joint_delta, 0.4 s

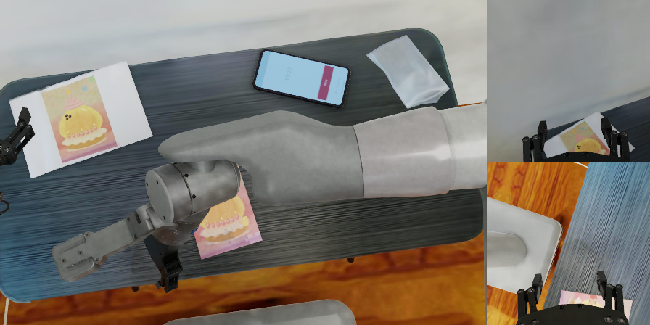R joints 88 11 -96 -100 52 55 39, 267 142 121, -14 33 -93, 93 37 -1, 70. L joints 4 12 -30 -126 0 49 -48, 460 317 233, 93 -25 -28, -27 -96 -1, 70. Camera 144 27 964, 28 -3 -96, -12 -99 0

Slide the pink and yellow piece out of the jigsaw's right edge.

R603507356530552513488500
